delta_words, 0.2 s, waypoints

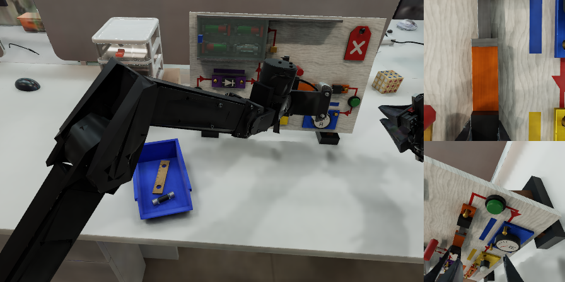R 374 336 456, -33 23 91, 45 89 -6, 33. L 185 329 559, 45 22 86, -1 97 -25, 20. Camera 483, 1 67 74, 100 -1 0

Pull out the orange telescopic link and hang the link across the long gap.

R right 0 tipaway 0 open 1 L right 0 tipaway 0 close 9
